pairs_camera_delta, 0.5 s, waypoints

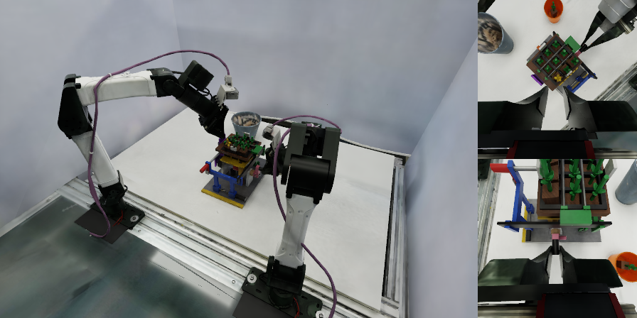R 93 35 880, -76 12 64, 48 -56 68, 15. L -61 -96 852, 68 41 61, 30 60 -74, 34. Camera 692, -1 -77 -63

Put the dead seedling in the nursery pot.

R: position x=+0 y=+0 z=+0 grip=-15 | L: position x=+14 y=+12 z=+1 rotation rx=+10.2 ry=+2.0 rz=-2.5 grip=-1
